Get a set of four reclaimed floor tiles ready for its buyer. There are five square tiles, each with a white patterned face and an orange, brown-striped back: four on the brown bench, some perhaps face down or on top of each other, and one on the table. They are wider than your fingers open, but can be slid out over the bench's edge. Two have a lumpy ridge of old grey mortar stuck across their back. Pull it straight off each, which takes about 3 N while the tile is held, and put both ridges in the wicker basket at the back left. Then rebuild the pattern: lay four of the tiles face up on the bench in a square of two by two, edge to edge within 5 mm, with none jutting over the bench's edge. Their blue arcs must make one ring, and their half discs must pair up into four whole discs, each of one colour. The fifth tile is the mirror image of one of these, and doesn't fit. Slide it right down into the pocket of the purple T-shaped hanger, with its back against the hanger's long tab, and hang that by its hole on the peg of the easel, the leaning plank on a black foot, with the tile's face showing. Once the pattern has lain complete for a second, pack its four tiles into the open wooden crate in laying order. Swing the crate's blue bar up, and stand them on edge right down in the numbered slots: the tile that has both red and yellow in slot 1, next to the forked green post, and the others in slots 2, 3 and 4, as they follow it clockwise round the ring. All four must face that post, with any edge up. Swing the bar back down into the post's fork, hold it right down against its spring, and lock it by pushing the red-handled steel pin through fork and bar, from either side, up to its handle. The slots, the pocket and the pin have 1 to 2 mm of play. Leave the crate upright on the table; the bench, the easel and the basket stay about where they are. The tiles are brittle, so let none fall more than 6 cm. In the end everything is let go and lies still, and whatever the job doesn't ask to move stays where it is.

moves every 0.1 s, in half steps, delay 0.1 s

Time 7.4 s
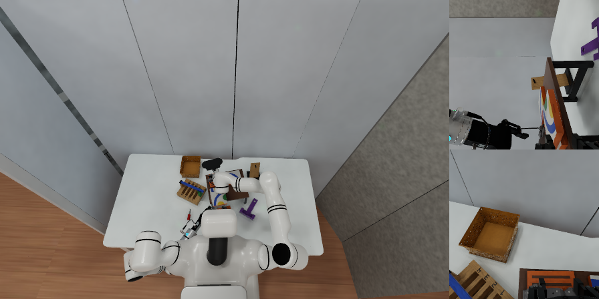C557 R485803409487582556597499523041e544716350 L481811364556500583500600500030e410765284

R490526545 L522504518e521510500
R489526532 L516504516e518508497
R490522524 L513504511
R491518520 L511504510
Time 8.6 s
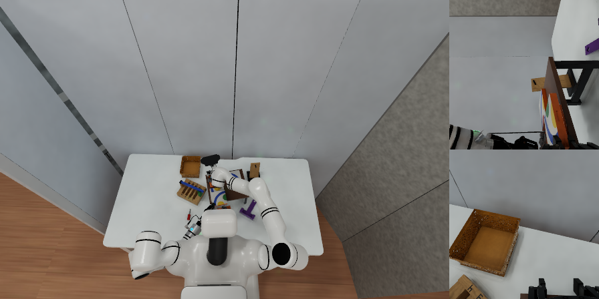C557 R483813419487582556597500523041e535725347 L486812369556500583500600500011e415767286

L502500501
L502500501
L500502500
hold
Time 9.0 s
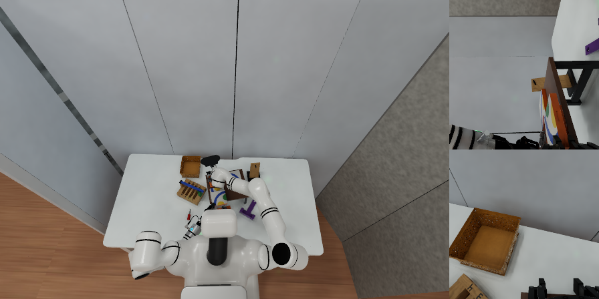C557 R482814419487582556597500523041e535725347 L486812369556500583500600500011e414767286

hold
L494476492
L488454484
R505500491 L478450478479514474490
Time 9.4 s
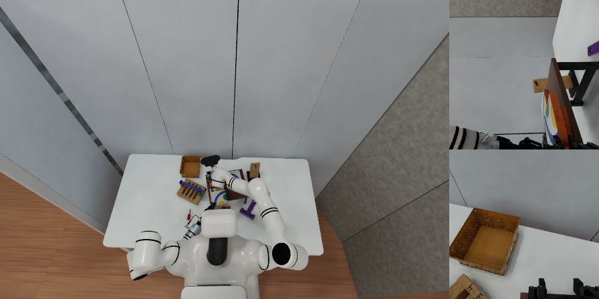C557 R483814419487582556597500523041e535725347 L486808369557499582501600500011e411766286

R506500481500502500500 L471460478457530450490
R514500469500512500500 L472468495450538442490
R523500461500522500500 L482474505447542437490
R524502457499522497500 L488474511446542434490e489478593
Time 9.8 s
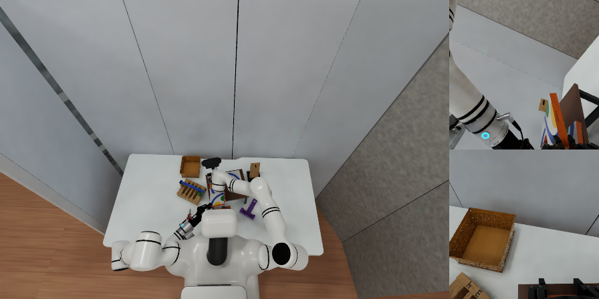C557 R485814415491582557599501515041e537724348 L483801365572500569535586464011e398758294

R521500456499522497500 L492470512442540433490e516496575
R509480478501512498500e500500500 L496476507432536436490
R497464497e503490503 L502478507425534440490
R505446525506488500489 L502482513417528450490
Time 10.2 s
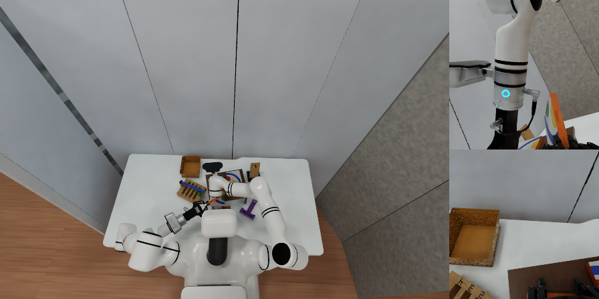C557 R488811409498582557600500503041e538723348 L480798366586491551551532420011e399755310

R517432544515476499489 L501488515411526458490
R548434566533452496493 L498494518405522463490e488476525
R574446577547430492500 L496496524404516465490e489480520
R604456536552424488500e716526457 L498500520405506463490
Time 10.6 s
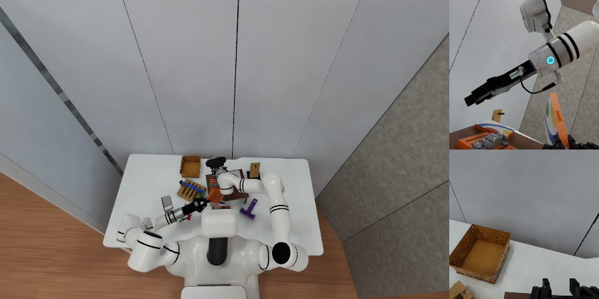C557 R492799419482571568595495530031e553719349 L480797370591494542535456417011e399752318

R616458493553424486500e726546412 L499500523405498461490
R600470438555430478500 L500498527405488456490
R585476408564438470500 L498498531407482457490
R533484374568442465500 L497494549414470460490e468486471
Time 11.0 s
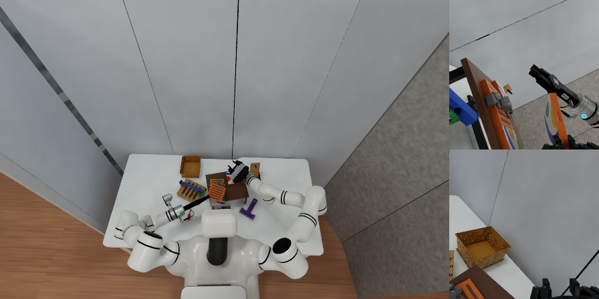C557 R508789416451545574564462566031e590728332 L480797375588498548513405471011e397749319

R514496359574448459500e548650274 L491492566421460464490e461484458
R476504372567450467500e459692257 L490498537456476481490
R494522410547468479500e415662296 L491504508487494496490
R501548418547470473500e388618348 L493498502
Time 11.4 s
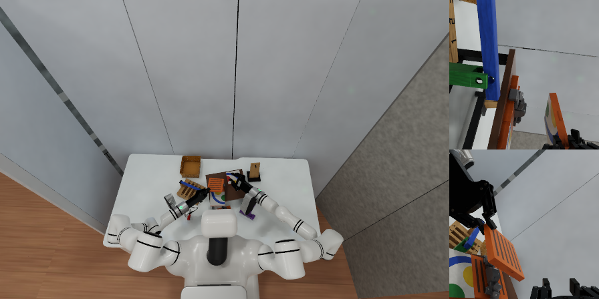C557 R507785394432524569526420554031e598752299 L480796384578505563495401515011e392747315

R493532439531478489500 L497498501e497510476
R464520436541464490500 Le497512472
R458530428565450475500 L497504497
R468524450535468488500
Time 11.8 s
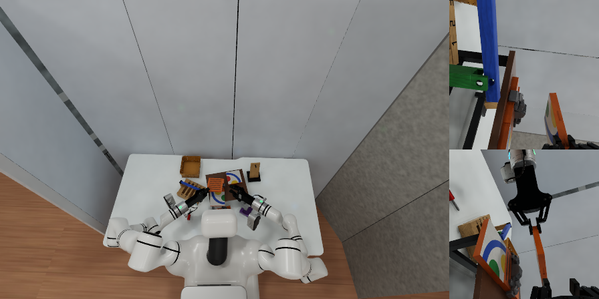C557 R505793380419515557498403524031e582767282 L479796384578505563495401515011e392748312

R483500486506490502500e500502513 L499494504
R497492503e506496506
hold
hold
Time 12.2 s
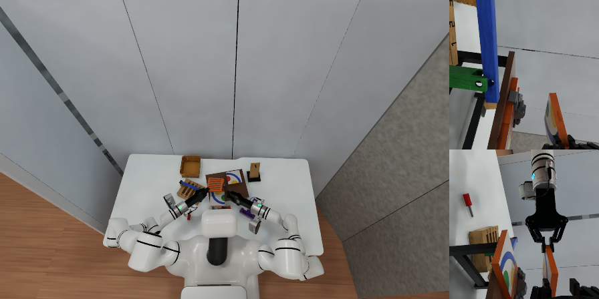C557 R502794376415512551494401515031e580768283 L479796384578505563495401514011e392748312

hold
hold
hold
R484500512
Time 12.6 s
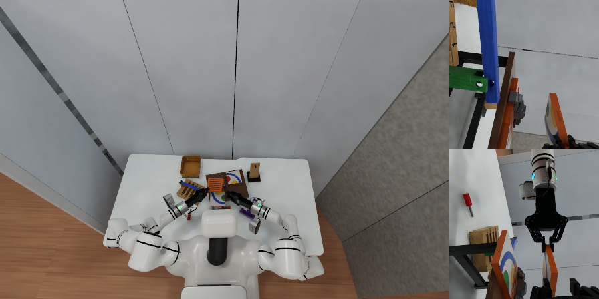C557 R502794376415512551494401515031e580769284 L479796384578505563495401515011e392748312

R469504517
R463504515
R468502513
R475502511
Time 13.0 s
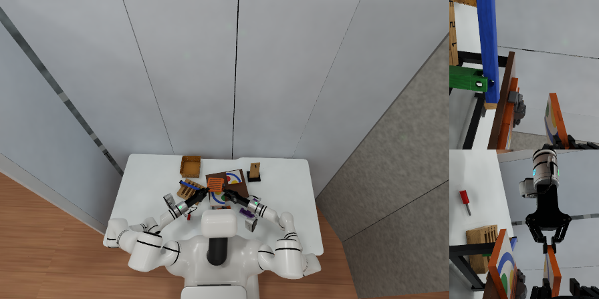C557 R498795379415513551494401515031e578770286 L479796384578505563495401515011e392748312

R479502508
R486502504
R486502504e505498510
R485502506e507496511
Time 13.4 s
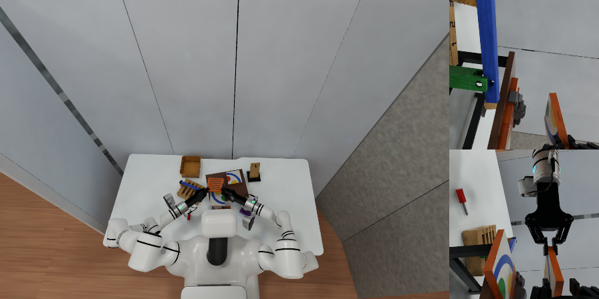C557 R494795381415512551494401514031e576770289 L479796384578505563495401515011e392748312

R487502508
R489502509
R489502503
R492500499500500500470
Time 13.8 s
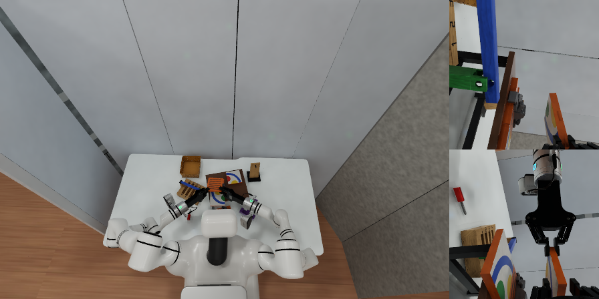C557 R492795382415512551494401515031e577770291 L479796384578505563495401515011e392748312

R496502499500500500470
R496500499500500500482
R497500497500500500490
R497500497500500500490
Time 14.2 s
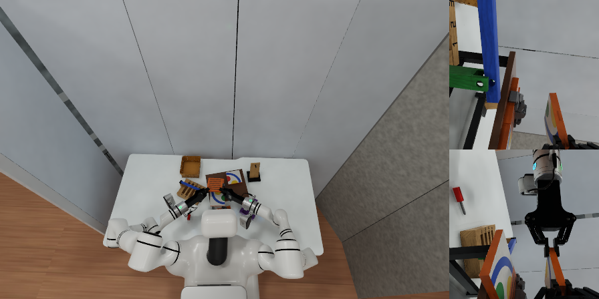C557 R492795382415512551494401515011e576770291 L479796384578505563495401515011e392748312

R499500497500500500490
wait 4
L500500500500500500518
L500500500500500500518
L501500498500500500514
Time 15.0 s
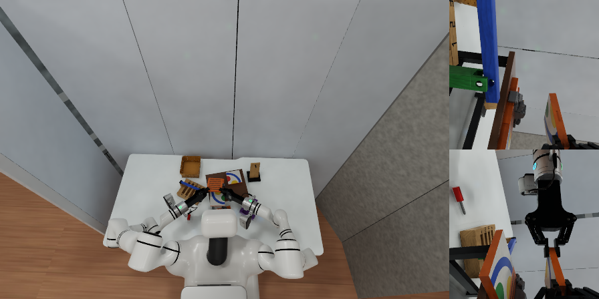C557 R492796382415513551494401514011e576770290 L479796384578505563494401514019e392748311

R503498505
R501498504 L482502484e489500475
L463502471e481492462
R515492499464508526490 L451506463
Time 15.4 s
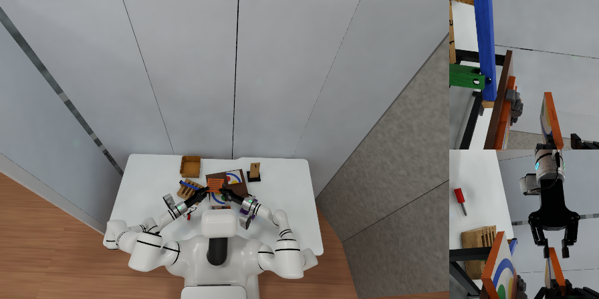C557 R491796382415513551494401515011e577770290 L478795382578504563494401514027e391748309

R532488493428516554490e530486487 L451502463
R541492490417518561490e538482481 L472502476
R543498491415518561490 L489502490
R541500490417516561490
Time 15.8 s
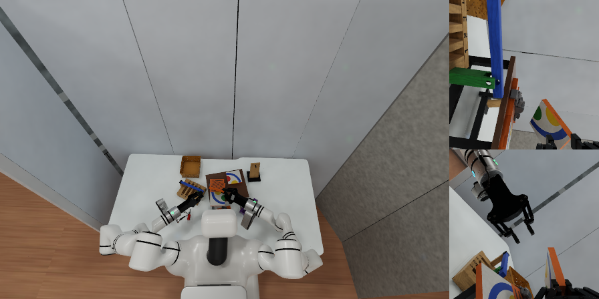C557 R496793381417507555532425558011e581768288 L471795377577505563494401514027e388746304

R535502488418514564490
R533504490420512566490 Le500504487
R531506489419512568490e528482497 Le501504485
R533512490419512568490e528482499 L501504498
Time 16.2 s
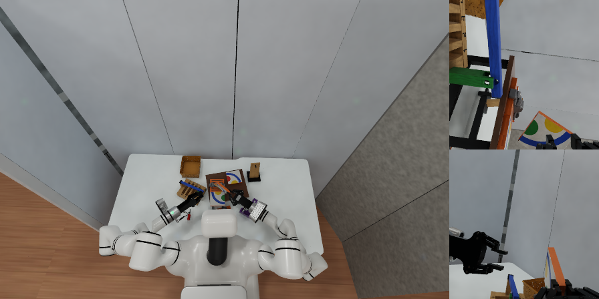C557 R503792379420502560560494580011e584766284 L470795377578505563494401514027e387746304

R537518491419510568490
R536522493423512568490
R534528492423514568490
R542540493423518570490
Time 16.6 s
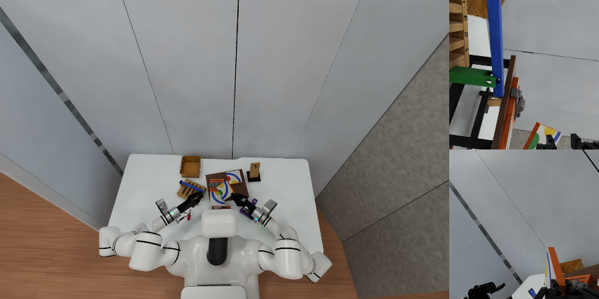C557 R509795377425499567549566557011e588764283 L471795376578505563495401514027e387746303

R549548493423520570490e512490495
R573562494434524567490e503498499
R594566495447528565490
R562544497474520536490
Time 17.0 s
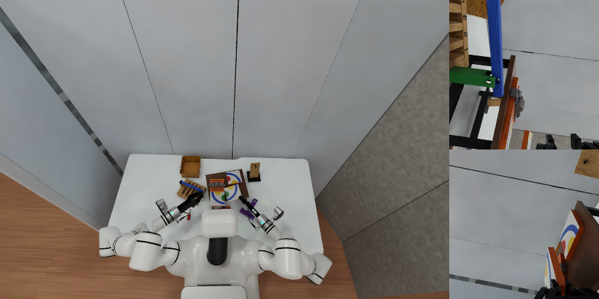C557 R522805376437500578509599507011e588763282 L471795377578505563495401514027e388746303

R512514495495504509490
R496494499
hold
hold
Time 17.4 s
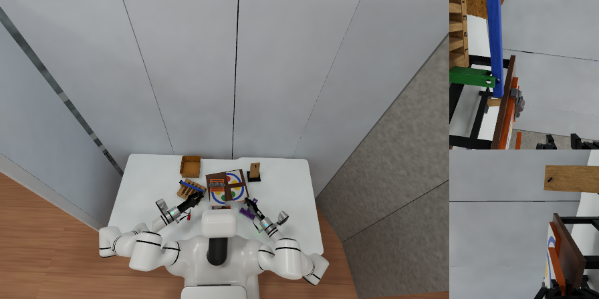C557 R527809376441500581500600500011e586765282 L471795377578505563494401514027e388746303

hold
R494516504
R490530511500496500490
R489528509
R490516505
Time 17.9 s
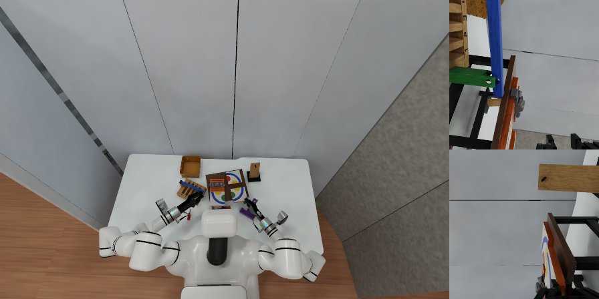C557 R526813377440500580500600500011e584766284 L471795377578505563494401514027e388746303

R493508502
R496502501
R498502499500500500516
R498502499500500500516
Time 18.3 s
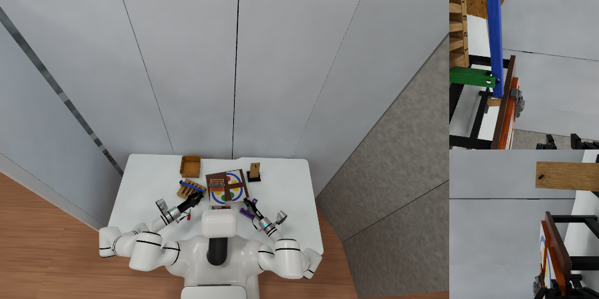C557 R525814377440500580500600500011e582767287 L471795377578505563494401514027e388746303

R498500499498500499514
R499500497
R514502482
R528506467
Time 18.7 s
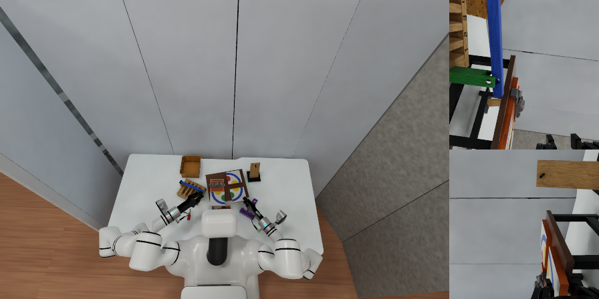C557 R525814377440500580500600500025e582767286 L471795377578505563494401514027e388746303

R533504458
R533502458
R493482477494482479515
R454462493488462460515
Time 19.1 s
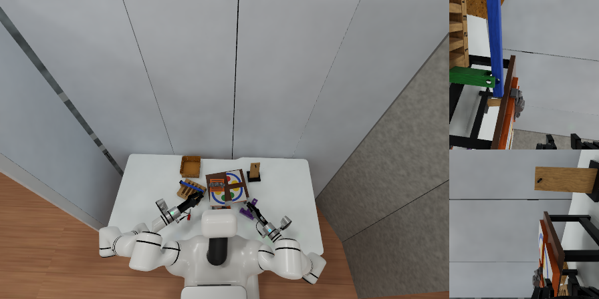C557 R529814370438502578502600499028e587764282 L471795377578505563494401514027e388746303

R460460500476466444509
R482482498467478433500
R493494496462484429500e576382563
R496494494459484426500e549394607
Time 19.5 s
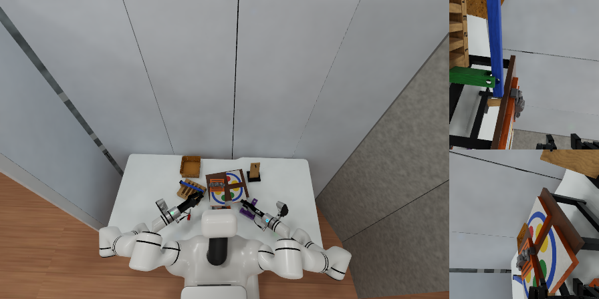C557 R523810371432536564536592486039e604746287 L471795377578505563495401514027e388746303

R492496485456482423500e518398657
R495494484457478419500e478394703
R502490488460468416500e435376725
R504486489461460418500e390370715
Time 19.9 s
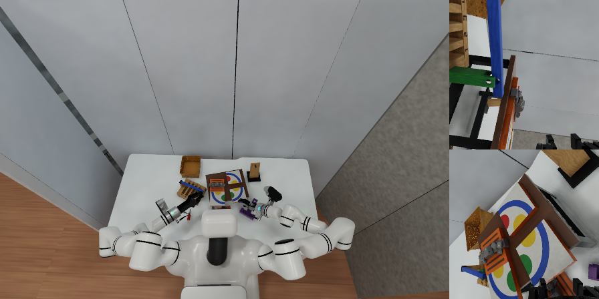C557 R522811370451576542571563470039e605730311 L471795377578505563495401514027e388746303

R501478492466448424500e362380678
R493470496466438430500e343406640
R476460503470428442500
R468458502475424454500
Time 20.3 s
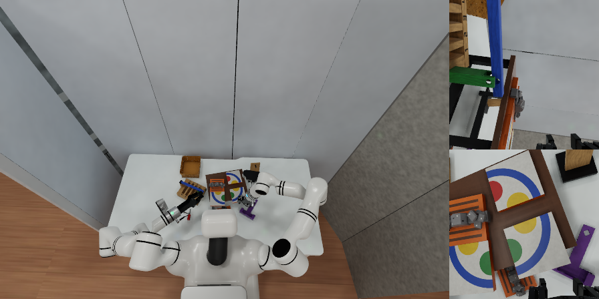C557 R523809369486598510599515493039e583712341 L471795377578505563495401514027e388746303

R480476496485456474500
R489492490494488492500
R503502490
R504502493
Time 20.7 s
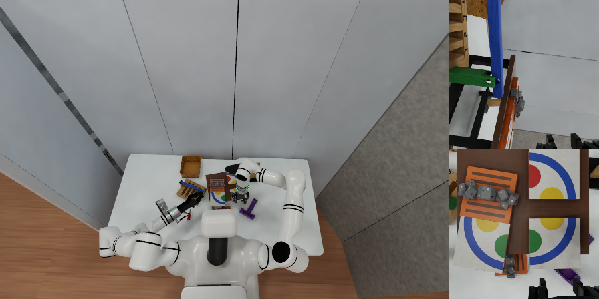C557 R519805370499600501598501518039e566708349 L471795377578505563495401514027e388746303

R504500493
R504500493
R504500495
hold
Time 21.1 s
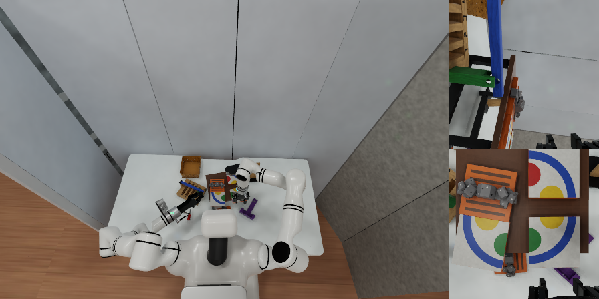C557 R520805370500600500598500519039e566708349 L471795377578505563495401514027e388746303

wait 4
Le499500497
L500500500501498503500e501500498
L501502498505498504500e501502498
L501502496507500504500e503504497
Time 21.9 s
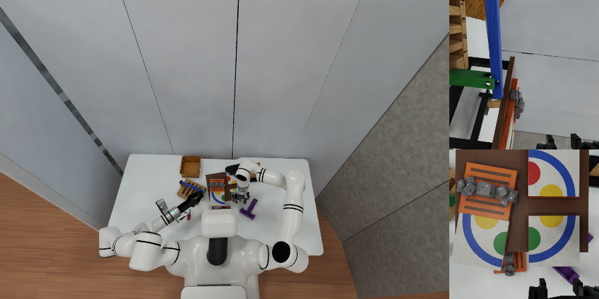C557 R520805369500600500598500519039e566708349 L471795377577505564496401513027e388746302

L501504498508500507500e503504497
L501502498512498508500e503504497
L499504497514498509500e504506495
L501504496513498511500e504508493
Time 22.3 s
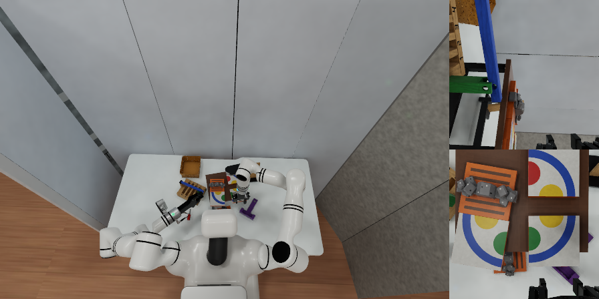C557 R520805369500600500598500519039e566708349 L470796376577504564501400506027e388747302

L501504496517498514500e504506493
L501504496519498513500e506508494
L501506496518496514500e507510492
L504508495520496517500e507510492
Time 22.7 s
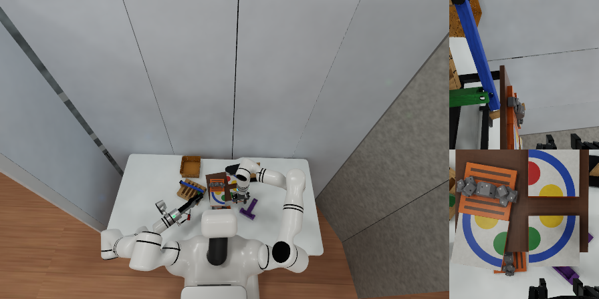C557 R520805369500600500598500519039e566708349 L470797376575504566511401493027e389749301

L502506492522496518500e507510492
L502508492524496518500e509512490
L502508494524496518500e509512490
L502508494525496521500e509512490
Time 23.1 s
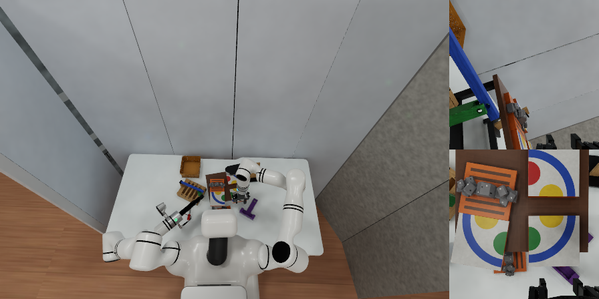C557 R520805369500600500598500519039e566708349 L471799374573502568524406477027e390751299

L502508492526496523500e510512489
L502508492526494523500e510512489
L502508492528494524500e512512489
L502508492527494526500e513514487
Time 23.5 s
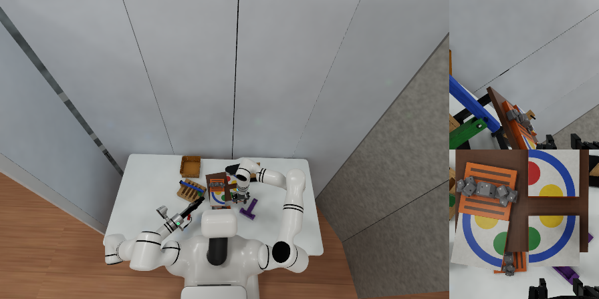C557 R520805369500600500598500519039e566708349 L471800373571501571541418460027e392753297

L503508490527494526500e511512487
L503510490529494528500e513512487
L505508491529494528500e514512488
L505508491529494528500e513512487
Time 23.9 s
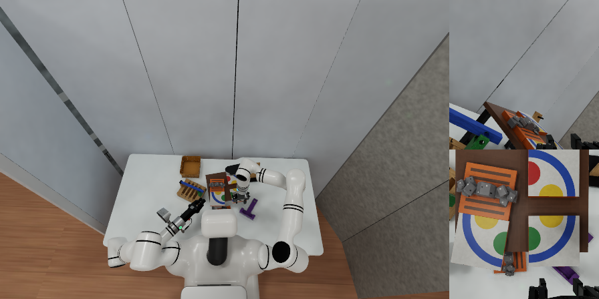C557 R520805369500600500598500519039e566708349 L471802372568500574558439447027e395755295

L503508490530492531500e515512486
L503508490529492533500e513512485
L505508491527492532500e513512485
L505510491527492532500e514512488
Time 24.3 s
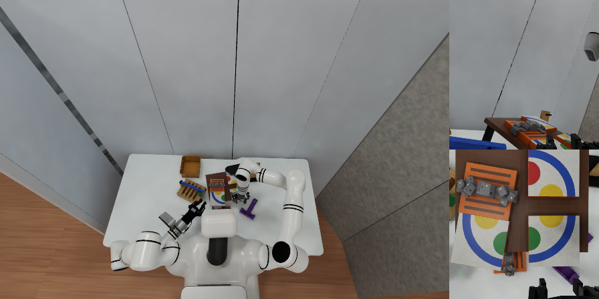C557 R520805369500600500598500519039e566708349 L472804370564499577572468439027e397758292

L506508489527492532500e516512488
L505506491529492535500e515512486
L505508491527492534500e515510486
L505508491527492534500e517510487
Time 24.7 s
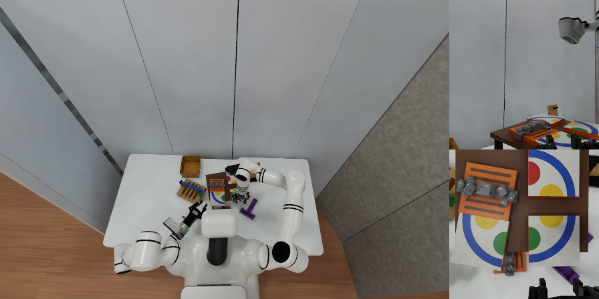C557 R520805369500600500598500519039e566708349 L473805368560498580580501440027e400760290

L505508491526494536500e515510486
L505506491524492535500e515508486
L505508491524492535500e516510488
L505508491524492535500e518510489
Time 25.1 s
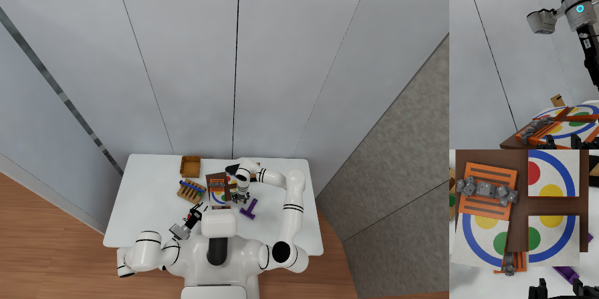C557 R520805369500600500598500519039e566708349 L474807366557498582578533447027e403762287

L505506491524492535500e516508488
L507506492522492535500e516508488
L507506492520492534500e516508488
L504506493520494534500e514506488
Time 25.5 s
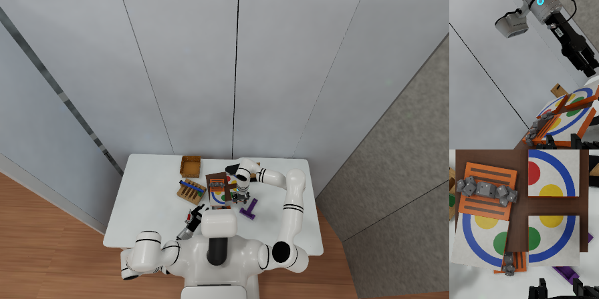C557 R520805369500600500598500519039e566708349 L475808364553498585567562459027e407764285

L504506493519494533500e514506488
L504504493519492533500e516506490
L506504494517492531500e516506490
L506504496516494528500e516506490
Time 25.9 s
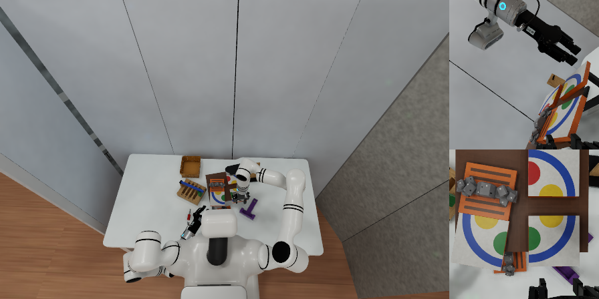C557 R520805369500600500598500519039e566708349 L476810363550498587550582473027e410765283

L504504495515494530500e515506492
L504504495515494530500e513504492
L504504495513494525500e513504492
L504504495513494525500e513504494
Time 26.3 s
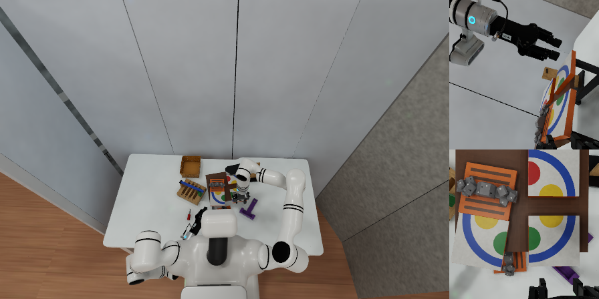C557 R520805369500600500598500519039e566708349 L477811362547499588532593484027e412766281

L504502495511496525500e511504493
L503502497510496522500e509502492
L503502497510496520500e510504495
L503502499509496518500e512504495
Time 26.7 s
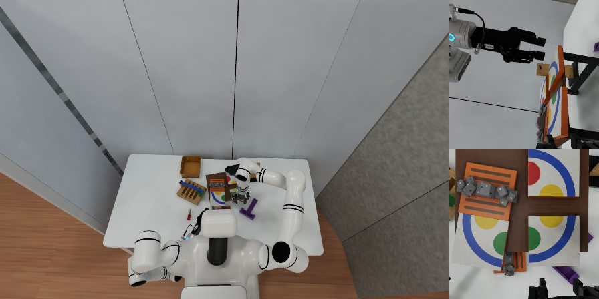C557 R520805369500600500598500519039e566708349 L477811361544499590515599493027e414766280

L503502497507496517500e508502496
L503502497506496515500e506502496
L503502499505498512500e505502497
L503500499503498509500e503500497
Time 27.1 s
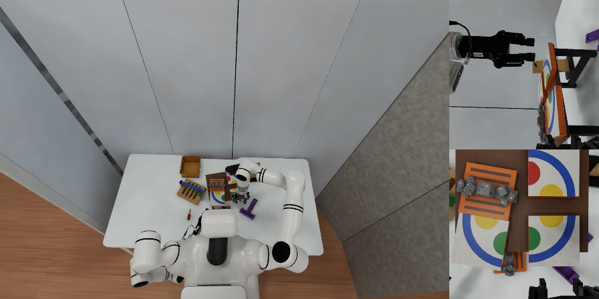C557 R520805369500600500598500519039e566708349 L478812360542500591504600499027e416767280

L501502498502498507500e503500497
Le503500499
Le500500500
hold
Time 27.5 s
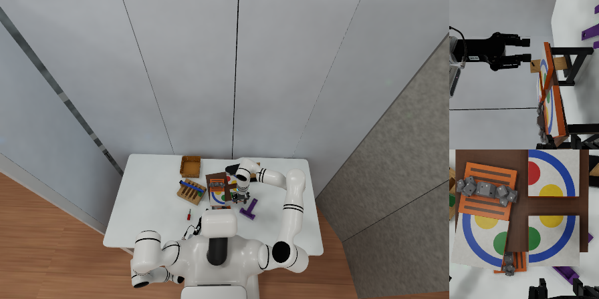C557 R520805369500600500598500519039e566708349 L478812360541500591500600500027e417767279

hold
hold
hold
R503526497 L520508515500504500500
R506552496500496500500 L539516529500508500500
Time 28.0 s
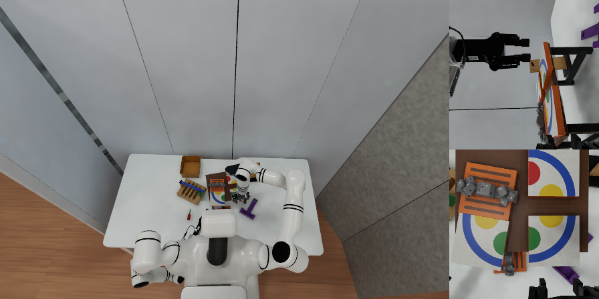C557 R520805370500600500598500519039e566708349 L478812360542500591500600500027e417767280

R504556495 L540512538500508500500
R497544497 L531506535
R495522509 L521502532e523506506
R496508513 L519500531e522506503
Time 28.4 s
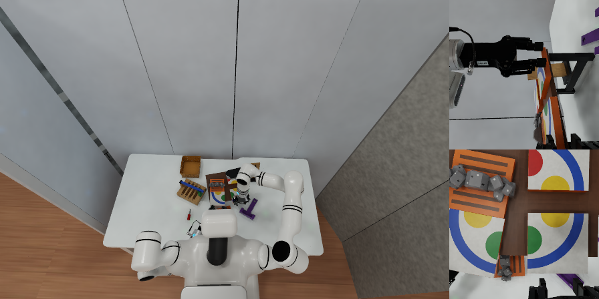C557 R521814369500600500598500521039e566713349 L485814367545500589500600500027e421769285

R493502523 L512502514500500500472
R488500523500502500500 L504500506500500500472
R489500522 L499500502502500501484
R492500510 L497502501500500500490
